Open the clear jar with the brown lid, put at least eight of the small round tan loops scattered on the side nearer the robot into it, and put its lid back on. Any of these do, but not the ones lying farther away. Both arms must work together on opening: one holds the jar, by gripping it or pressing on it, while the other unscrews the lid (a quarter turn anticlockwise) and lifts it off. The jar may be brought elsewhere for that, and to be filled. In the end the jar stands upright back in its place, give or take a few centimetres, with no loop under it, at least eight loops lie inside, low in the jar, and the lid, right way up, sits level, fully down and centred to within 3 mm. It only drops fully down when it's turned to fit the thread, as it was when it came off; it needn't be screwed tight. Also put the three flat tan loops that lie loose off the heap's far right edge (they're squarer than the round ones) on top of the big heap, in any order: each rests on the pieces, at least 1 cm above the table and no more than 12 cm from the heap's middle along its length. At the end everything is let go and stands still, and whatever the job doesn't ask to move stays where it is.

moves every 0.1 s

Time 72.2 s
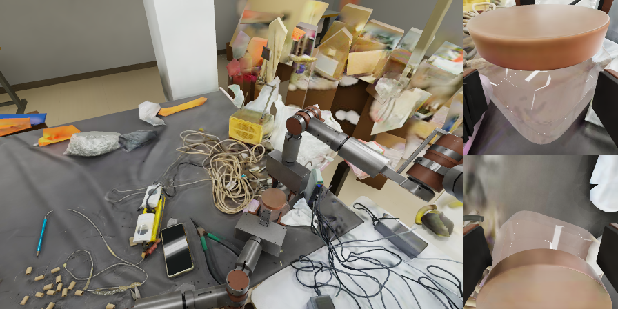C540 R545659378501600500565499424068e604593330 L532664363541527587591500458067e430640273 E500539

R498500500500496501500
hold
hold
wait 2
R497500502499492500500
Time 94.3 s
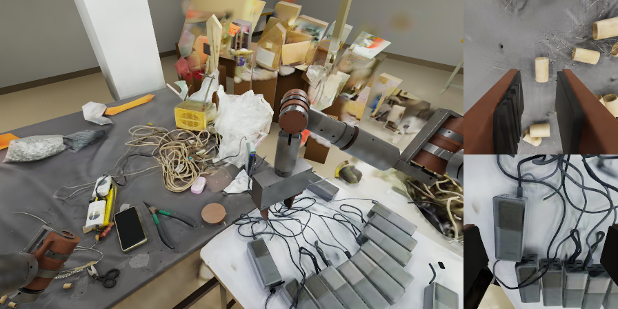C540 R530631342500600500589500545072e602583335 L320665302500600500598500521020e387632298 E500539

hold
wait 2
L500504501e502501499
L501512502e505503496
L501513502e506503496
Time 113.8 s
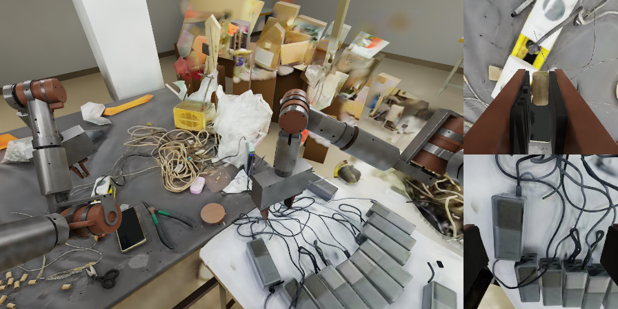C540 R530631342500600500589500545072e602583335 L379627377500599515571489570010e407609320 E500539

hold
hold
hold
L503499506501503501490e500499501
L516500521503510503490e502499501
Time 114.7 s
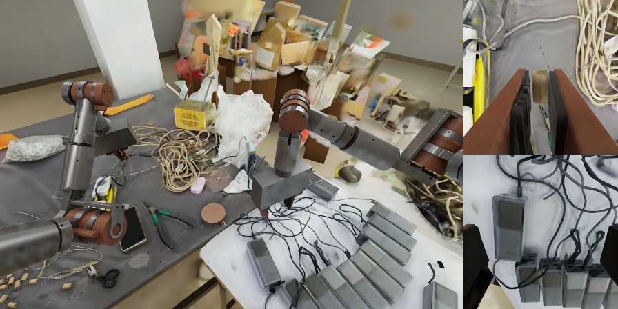C540 R530631342500600500589500545072e602583335 L409629402503595531595488529010e411609320 E500539

L610520535510535502490e513500498
L616525519508535501490e514499498
L612529504506532500490e514499498
L600530492504527499490e513499498
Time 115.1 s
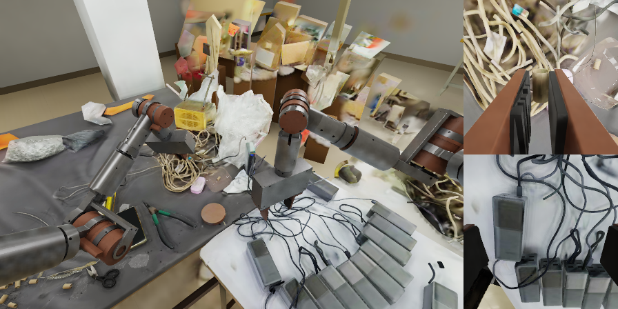C540 R530631342500600500589500545072e602583335 L453638410518591537598488483010e416609319 E500539

L582528485502521498490e511499498
L559522484501515498490e509500498
L534513489501509499490e505500498
L511505496500503500490e502500499
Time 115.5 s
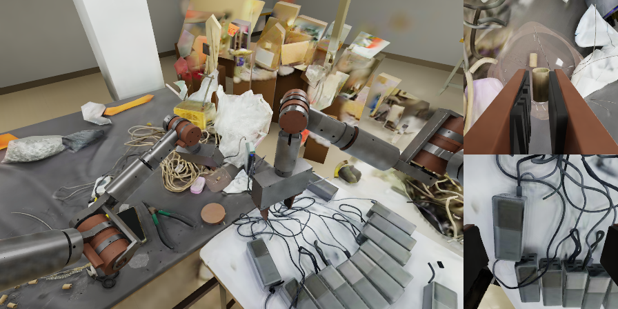C540 R530631342500600500589500545072e602583335 L480648405529589534590486459010e420608318 E500539

hold
hold
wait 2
L501506502
L503511504
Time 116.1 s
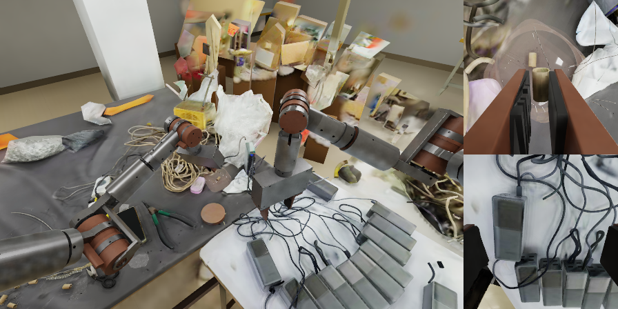C540 R530631342500600500589500545072e602583335 L481650405529590533590486459010e420608318 E500539

L503512505
L503512504e490496507
L503511504e488495508
L502512505
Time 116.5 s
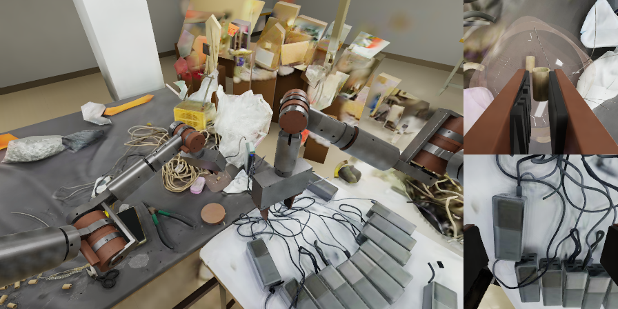C540 R530631342500600500589500545072e602583335 L483656407530590533590486459010e418607320 E500539

L503512504
L504512504
L504512505e497493506
L504512504e496492507
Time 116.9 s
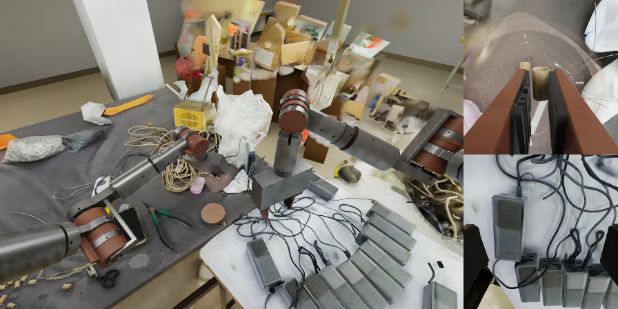C540 R530631342500600500589500545072e602583335 L485661409530590533590485459010e419604322 E500539

L502512505
L502510504
L501505502500500500514
L500501500500500500506
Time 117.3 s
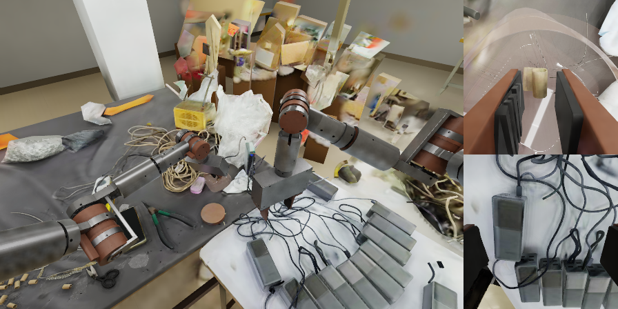C540 R530631342500600500589500545072e602583335 L485664410529590533590486459019e419603322 E500539

hold
hold
hold
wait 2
L499494498
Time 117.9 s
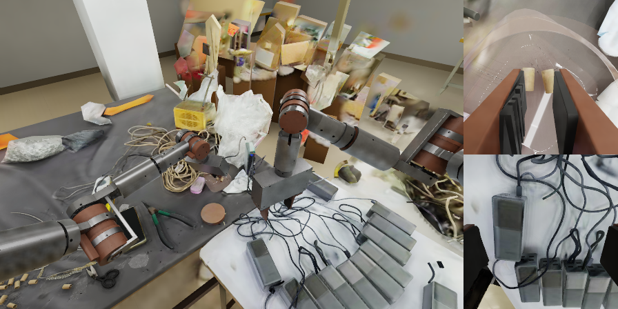C540 R530631342500600500589500545072e602583335 L485664410529590533590486459016e419603322 E500539

L497489497
L496488496e486501505
L496488496e484500505
L494488497
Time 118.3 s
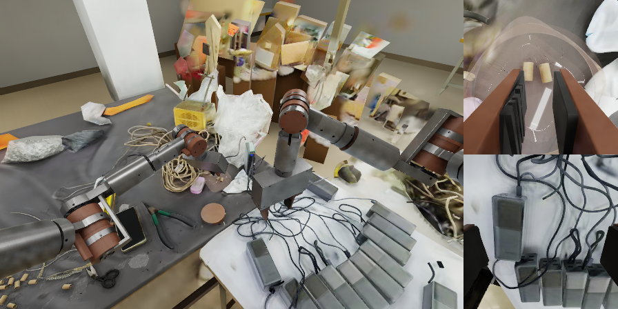C540 R530631342500600500589500545072e602583335 L484658408530590533590486459016e415603324 E500539

L497492498
L498492497
L496490495
L496488496
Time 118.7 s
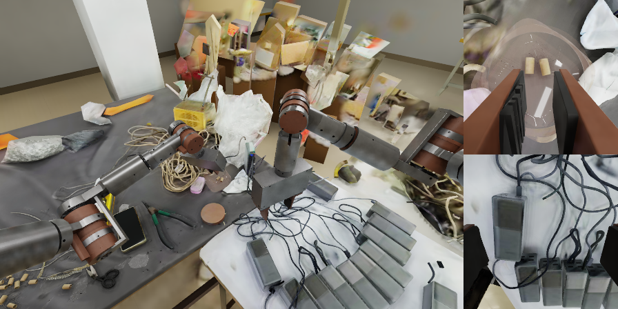C540 R530631342500600500589500545072e602583335 L482654407530590533590486459016e412604324 E500539

L496488496e488497505
L496488496e487496505
L495493498
L497492498501500500506
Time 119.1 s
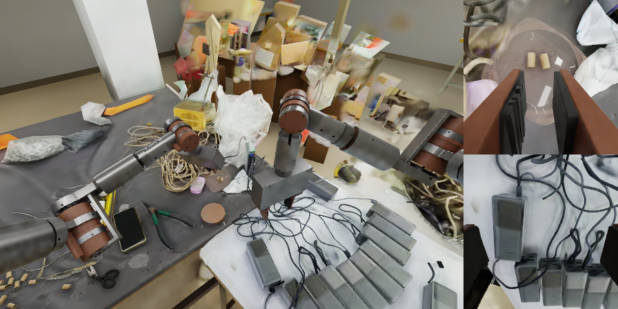C540 R530631342500600500589500545072e602583335 L481650405530589533590486459018e409603325 E500539

L497489496500500500506
L498493498
L500498500
hold
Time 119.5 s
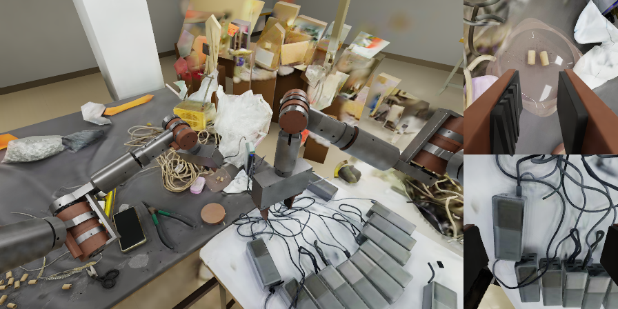C540 R530631342500600500589500545072e602583335 L480648404529590533590486458022e408603325 E500539

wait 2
L495498502500499500500e499501500
L481492507500494501500e496501500
L463484512499488501500e493501500
L445477515497484500500e490502500
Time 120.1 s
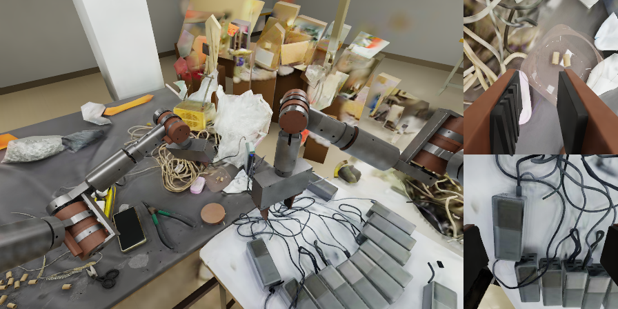C540 R530631342500600500589500545072e602583335 L468643407524591535595486471022e406604325 E500539

L429473516496479500500e489502499
L416473512496474500500e487503499
L406474503495471499500e486504498
L400476493493468498500e486504498
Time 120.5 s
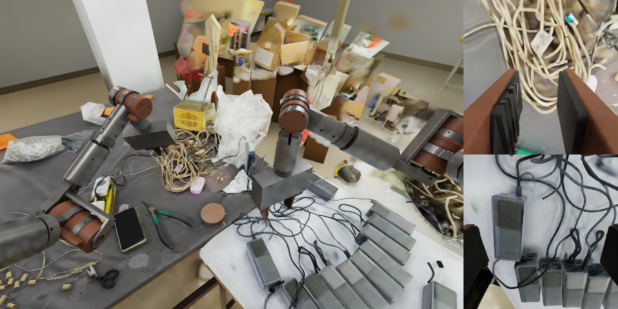C540 R530631342500600500589500545072e602583335 L435632410511593535599486506022e401605325 E500539

L401481482491467498500e487503498
L407485471491468497500e488503498
L417489463491469495500e489504497
L431494461491471495500e491503497
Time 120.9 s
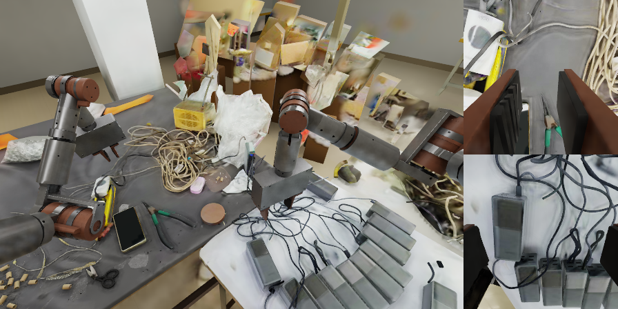C540 R530631342500600500589500545072e602583335 L394626397501597524583486554022e396607323 E500539

L448497463492476496500e493502498
L465498470494483496500e495502498
L481499482497490497500e497501499
L493500494499496499500e499500500
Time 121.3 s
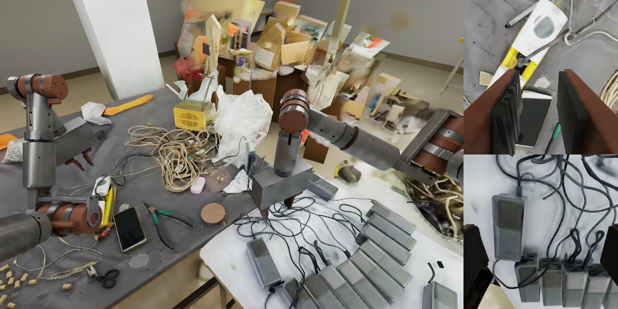C540 R530631342500600500589500545072e602583335 L378625384501599515564488576022e393608322 E500539

hold
hold
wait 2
L496502498500498499500e499501499
L485509494500491498500e498506496
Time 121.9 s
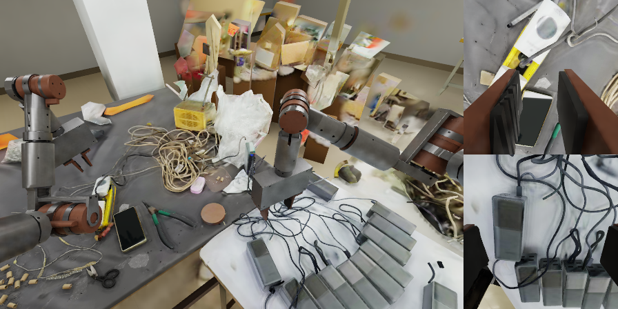C540 R530631342500600500589500545072e602583335 L376626383501599515561488579022e393609322 E500539

L470519487500481496500e497512491
L458529477499473494500e496518487
L449536467498467494500e496521484
L443541455497462495500e496523481
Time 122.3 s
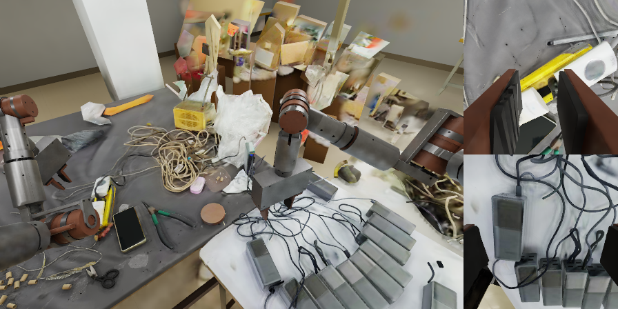C540 R530631342500600500589500545072e602583335 L360636374503599515527485595022e392615317 E500539

L441544443496459495500e496523479
L443545433495459496500e496522478
L450543426494461497500e497521478
L459537426493464499500e498518480
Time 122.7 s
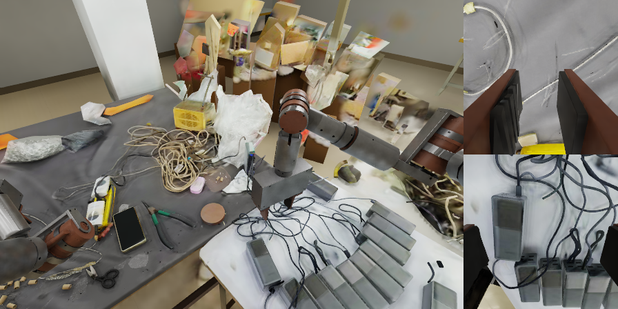C540 R530631342500600500589500545072e602583335 L333657342500600507459494591022e390625307 E500539

L469529433493469500500e499514483
L480521446494477500500e499510488
L490512468497487500500e499506493
L497505489499495500500e500502497
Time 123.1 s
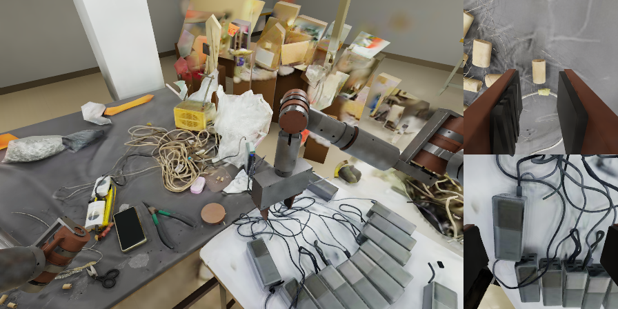C540 R530631342500600500589500545072e602583335 L326665323499600501434499575022e390629302 E500539

L499501498
hold
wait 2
L500504500e501501498
L499512499e502504495
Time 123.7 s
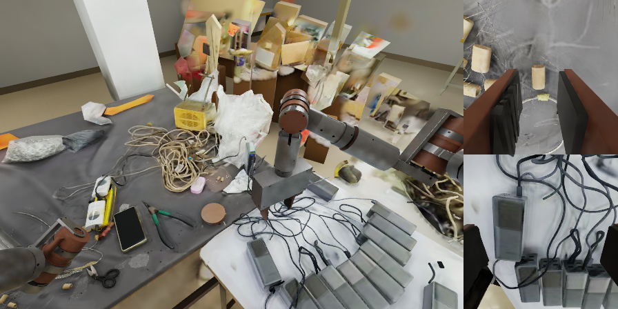C540 R530631342500600500589500545072e602583335 L325666323499600500434499575022e390630302 E500539

L500514498e502505494
L501507498e501502497
hold
hold
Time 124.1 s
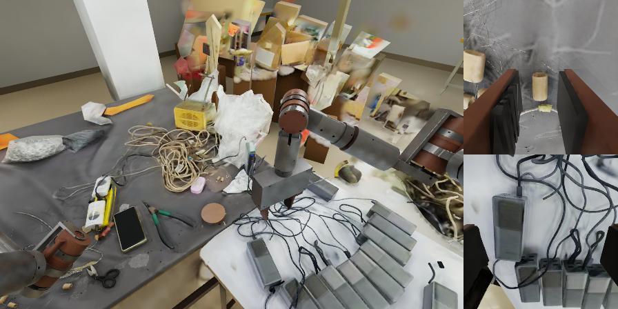C540 R530631342500600500589500545072e602583335 L325668322499600500434499575022e391631300 E500539

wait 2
L500502500
L501505500
L501506500
L500507500
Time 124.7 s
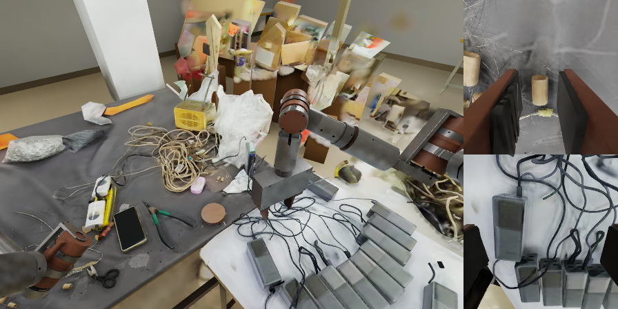C540 R530631342500600500589500545072e602583335 L325670323499600500434499575022e391631300 E500539

L500506500
L501504500
L500502500500500500478
L500500500500500500478
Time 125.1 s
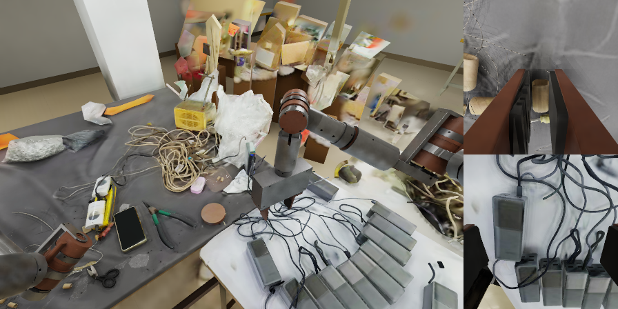C540 R530631342500600500589500545072e602583335 L325672322499600500433499574011e392631299 E500539

L501500501500501500490
L500500500500501500490
L500500500500501500490
L500494500
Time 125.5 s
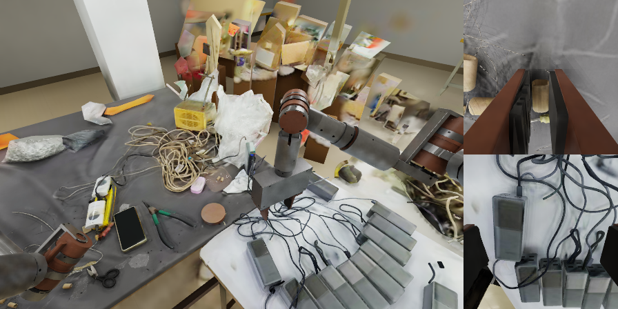C540 R530631342500600500589500545072e602583335 L325672322499600500434499575011e392632299 E500539

L500488500
L500487500
L500486501e500491511
L499486501e500490512
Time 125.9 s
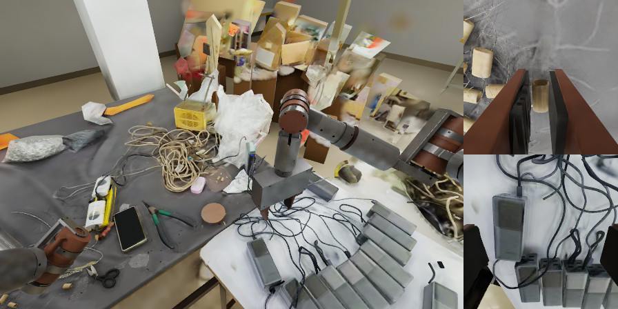C540 R530631342500600500589500545072e602583335 L326666322499600500434500575011e391629302 E500539

L500492501
L500498500
hold
hold
L503498506501503499490e501498502
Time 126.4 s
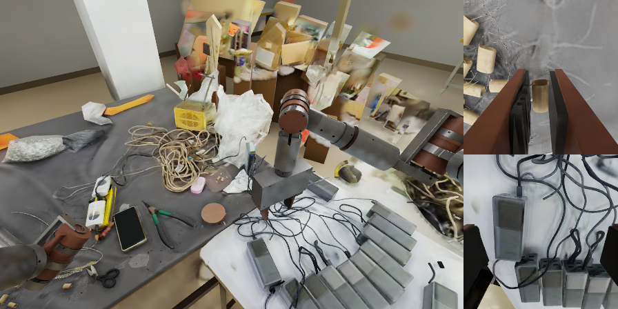C540 R530631342500600500589500545072e602583335 L326665322499600500434499575011e391628303 E500539

L512492523502512499490e504495506
L525484543503523500490e509491510
L537475557504532500490e513487514
L548467565505539500490e515483518
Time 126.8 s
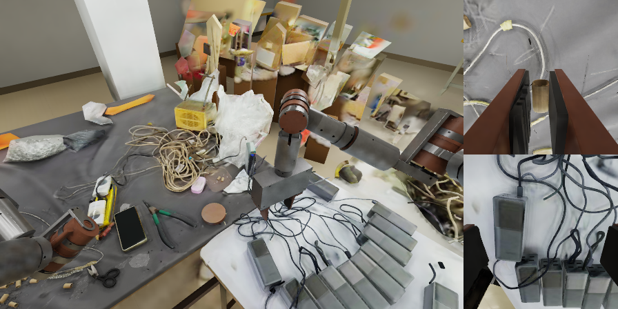C540 R530631342500600500589500545072e602583335 L338656342501600505469496595011e395624309 E500539

L557461567506543501490e517480519
L563456564506544503490e518478519
L564454555505543504490e519477518
L561455544505540505490e518477516
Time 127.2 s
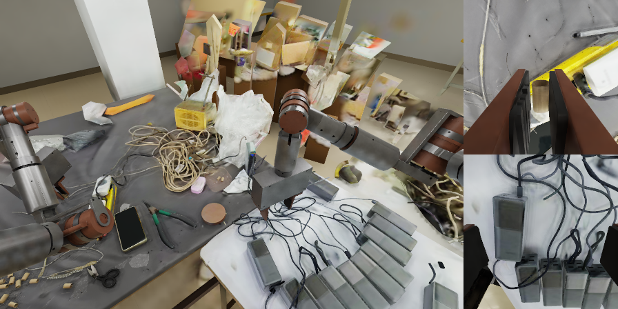C540 R530631342500600500589500545072e602583335 L364638368502599511535489593011e403615316 E500539

L552460533504533506490e515481513
L541469523503525505490e512484510
L524482512502515503490e507490506
L509493505501505501490e502496502
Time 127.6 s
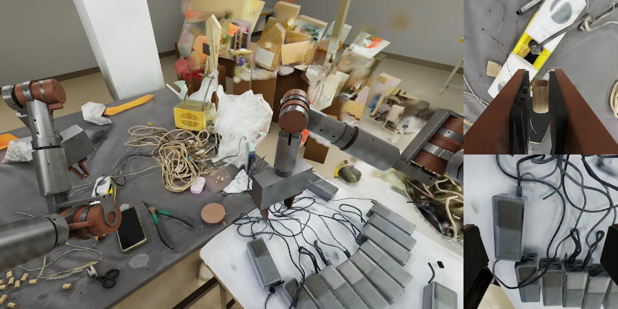C540 R530631342500600500589500545072e602583335 L379627377500599515563488577011e407609320 E500539

L502498501
hold
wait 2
L504500506501503501490e500500500
L517501520503510503490e503500500
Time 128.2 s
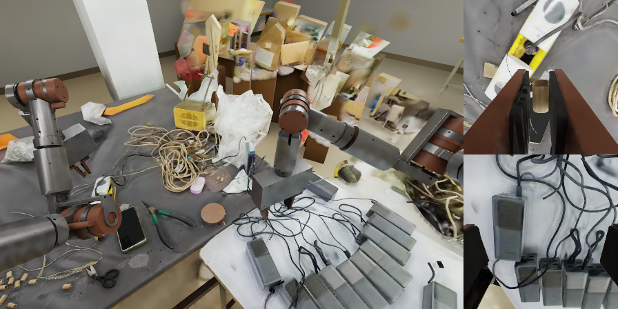C540 R530631342500600500589500545072e602583335 L381627379500599516566488574011e408609320 E500539

L536501537506519506490e507499500
L557503548508528509490e510499500
L579507551510534509490e512499499
L599512547510537508490e515499499
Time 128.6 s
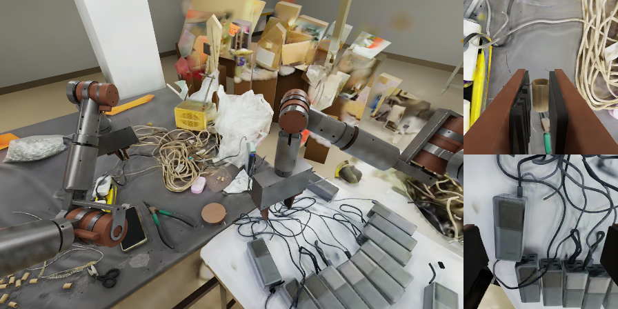C540 R530631342500600500589500545072e602583335 L410628401498595531593490536011e412608320 E500539

L612518535509538508490e517498499
L616525519508538506490e517498498
L612529504506535504490e517498497
L601531492505530504490e517498497
